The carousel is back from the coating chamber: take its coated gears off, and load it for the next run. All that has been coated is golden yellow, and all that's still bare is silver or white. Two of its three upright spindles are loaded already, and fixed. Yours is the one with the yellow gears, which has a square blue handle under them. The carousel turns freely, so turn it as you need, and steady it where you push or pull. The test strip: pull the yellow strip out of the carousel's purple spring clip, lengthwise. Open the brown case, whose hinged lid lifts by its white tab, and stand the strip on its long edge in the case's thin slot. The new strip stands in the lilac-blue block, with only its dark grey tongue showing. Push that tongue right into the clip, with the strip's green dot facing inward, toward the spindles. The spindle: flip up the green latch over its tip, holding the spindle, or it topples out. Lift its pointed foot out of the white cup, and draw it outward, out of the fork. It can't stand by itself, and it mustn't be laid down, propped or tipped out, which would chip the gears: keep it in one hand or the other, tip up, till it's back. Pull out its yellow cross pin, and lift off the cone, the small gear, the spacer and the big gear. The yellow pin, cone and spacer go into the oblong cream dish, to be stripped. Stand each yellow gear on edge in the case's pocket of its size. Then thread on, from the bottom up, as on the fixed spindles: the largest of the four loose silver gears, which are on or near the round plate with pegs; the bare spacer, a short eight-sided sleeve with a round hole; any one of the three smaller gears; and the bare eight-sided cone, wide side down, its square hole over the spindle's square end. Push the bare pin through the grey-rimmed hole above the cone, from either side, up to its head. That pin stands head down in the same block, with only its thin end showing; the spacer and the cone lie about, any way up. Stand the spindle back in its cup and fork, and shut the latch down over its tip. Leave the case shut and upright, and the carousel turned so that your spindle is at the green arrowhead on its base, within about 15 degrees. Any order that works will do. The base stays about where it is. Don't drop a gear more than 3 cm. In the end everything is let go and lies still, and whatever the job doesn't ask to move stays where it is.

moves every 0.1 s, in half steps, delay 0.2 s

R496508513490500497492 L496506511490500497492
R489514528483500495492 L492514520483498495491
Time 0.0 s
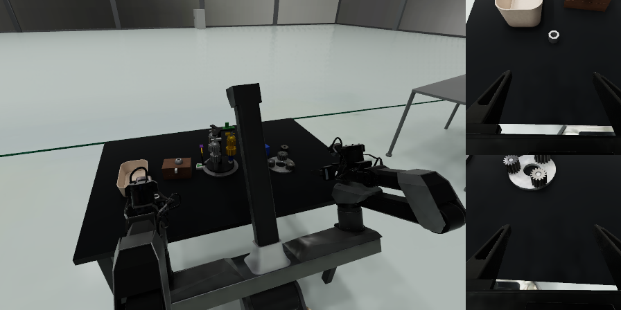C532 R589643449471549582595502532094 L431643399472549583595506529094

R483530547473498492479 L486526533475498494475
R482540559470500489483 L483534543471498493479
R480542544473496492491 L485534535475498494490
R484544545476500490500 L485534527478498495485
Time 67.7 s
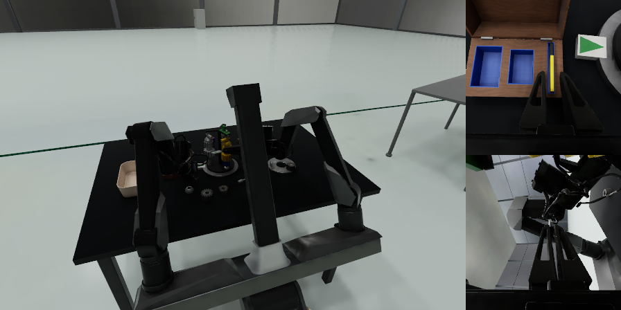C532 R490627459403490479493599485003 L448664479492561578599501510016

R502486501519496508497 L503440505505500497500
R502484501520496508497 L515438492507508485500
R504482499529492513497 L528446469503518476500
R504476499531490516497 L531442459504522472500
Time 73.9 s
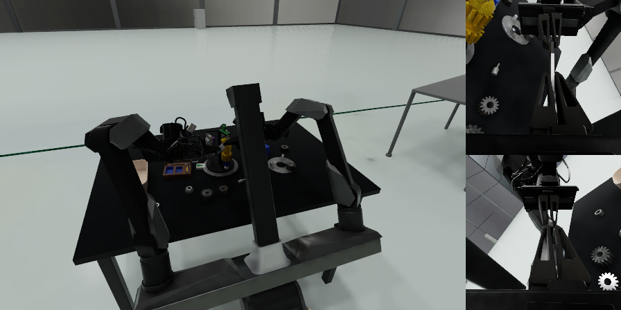C532 R493615454416488446456573553005 L489618447586521546545427448004

hold
hold
hold
hold
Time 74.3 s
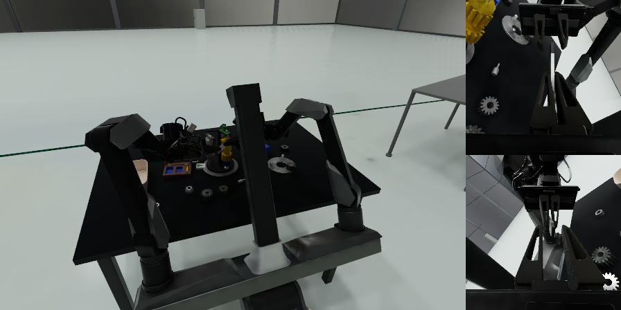C532 R493615454417488446456573553020 L489618447586521546545427448004

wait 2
L482500490
L464500482499502502498
R519504512 L442506499503500509498
R539508524503502499500 L430510516509500513498
R541508529 L435510526509498513498
R543494524513502500516 L441518536508500515498
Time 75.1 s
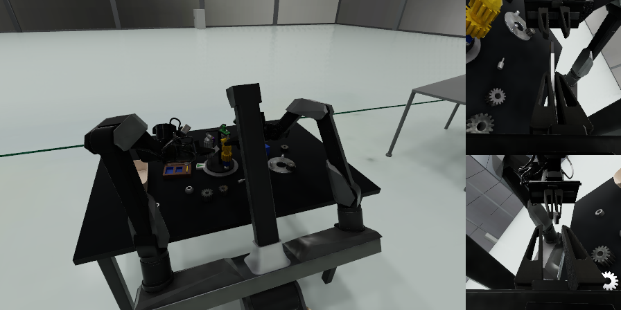C532 R495616456417488446456572553020 L481619445587522544545429446004

R547488523523502501516 L443524543509502519498
R546476527523502501508 L445528548507500519498
R542474526525502501500 L456530553509502519498
R543480524525502499500 L465532560510504522498
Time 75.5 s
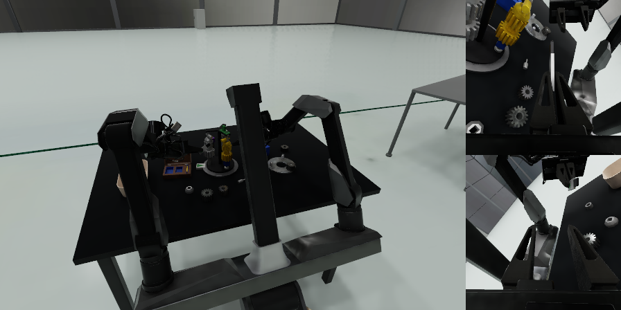C532 R503617460416495446457566561035 L470622452585529545552440439004

R535482521520500498500 L473530554507504519497
R529490521521500498500 L472532556507504519498
R528500523525498499500 L468534561511504520497
R523506522518498497500 L473530554507502517497
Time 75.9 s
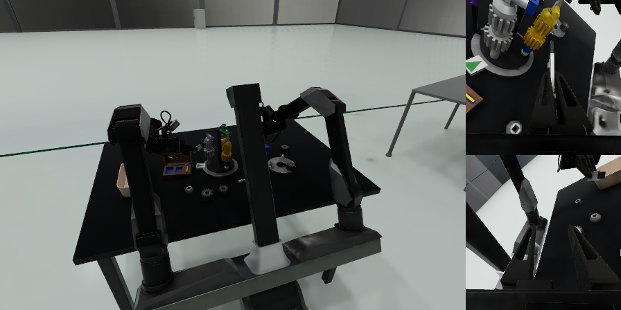C532 R511614464416504446456553572035 L463627462581537545558454433004

R516508522514498494500 L473532552507504519497
R516510522520496498500 L472532558512506523497
R515508519517498499500 L473528554509504518497
R514516523518498497500 L478532556507504517497
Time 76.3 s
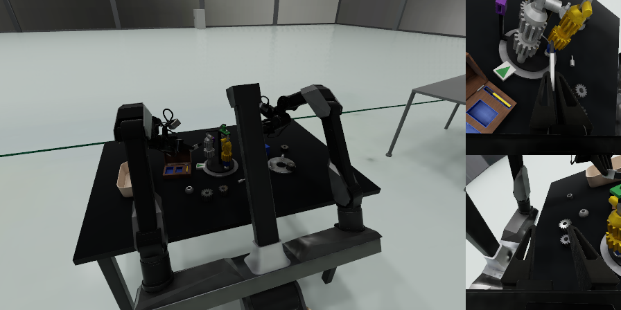C532 R516614467417513446454540579035 L458632473577545546561469427004

R517516526523498499500 L481534563510506522497
R511516524518498497500 L485528554509506518497
R503528532519500500500 L507528552508504515497
R497540543522504503500 L523528560510504516497
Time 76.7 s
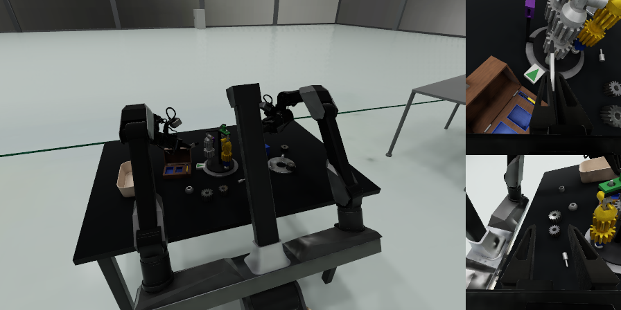C532 R520616472418522447453527584035 L453637484571552547562484424004

R497544543520504502500 L532524558510508514497
R495548544520504502500 L528520546507506511497
R489556549520508504500 L525516533502504507497
R487562550520508504500 L527514527503502505497
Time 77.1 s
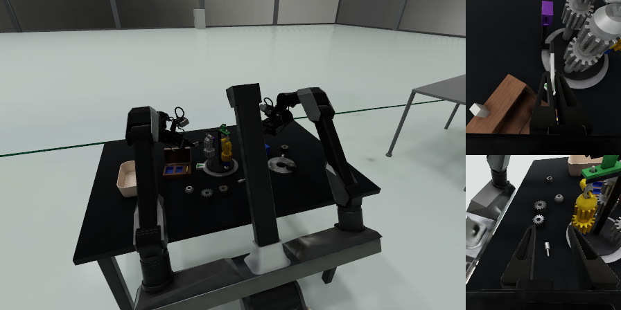C532 R520622479417528452454513588035 L456641495567556549562496421004

R490562547518508503500 L521508521
R488562551520508504500 L517506512
R488562551518508503500 L512502510
R488560553518506503500 L509500505
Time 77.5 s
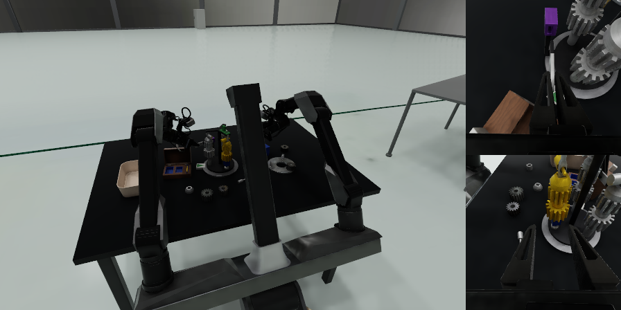C532 R517632489413531462458496591035 L460643500565557549561499420004

R487560555520506502500 L504500501
R485558556522508503500
R483544562522508503500
R484534566521506500500
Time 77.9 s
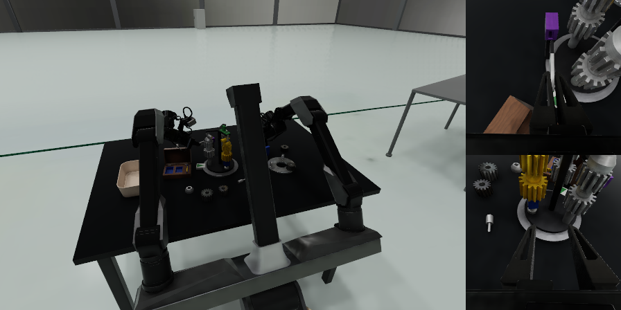C532 R514643500410533471463481591035 L461643500566557549561499420004

R490524547513504500500
R468528522496506499500
R447532509485508495500
R454526500489504496500
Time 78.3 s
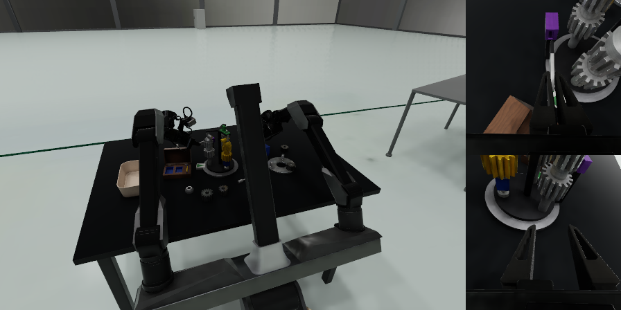C532 R511648510409536479468470590035 L461643500566557549561499420004

R464524489486504498500
R467524484480506496500
R469522478480504496500
R473518479484502497500
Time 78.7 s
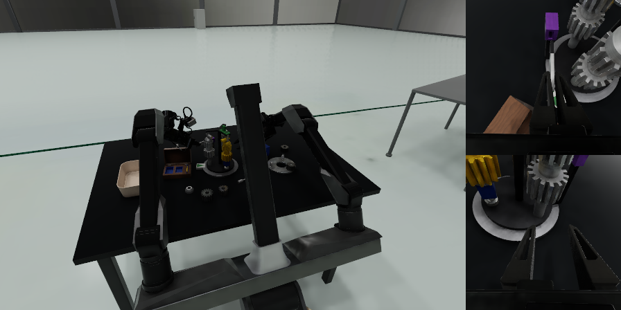C532 R503652511409536480472481594035 L462643501566557549561499420004

R479516485488502498500
R483514488490502499500
R485514489490502497500
R486512490492500498500
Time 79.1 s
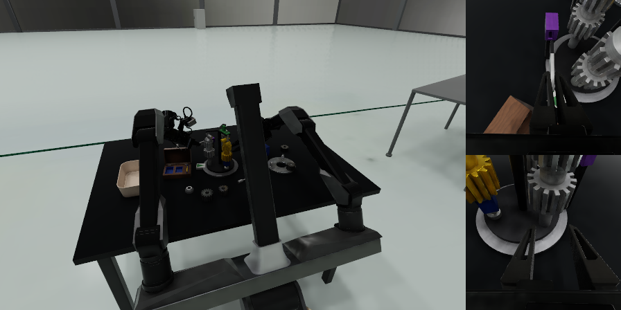C532 R498654508409535478473491596035 L462643501566557549561499420004

R486510490492500498500
R486510491492502498500
R487508494492502500500
R493506496
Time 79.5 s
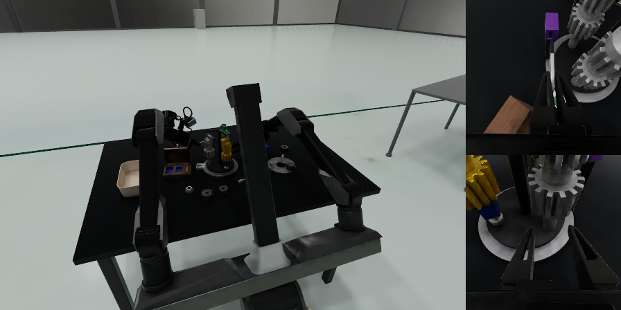C532 R495656506409535477474497597035 L462643501566557549561499420004

R497506497
R497504497
R499504497
R499502497
